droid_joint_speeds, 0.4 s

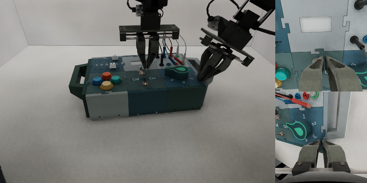R joints 5 14 37 38 43 -30, 306 -159 92, -5 44 -90, 14 -88 -45, 0. L joints -42 32 -2 1 60 -51, 350 -11 105, 0 1 -100, 16 -99 -1, 0. Camera -108 1 333, 82 2 -58, 3 -100 0

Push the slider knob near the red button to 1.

[0.00, 0.00, 0.01, 0.01, -0.02, 0.00, 1.00, 0.25, -0.10, 0.19, 0.00, -0.09, 0.24, 1.00]
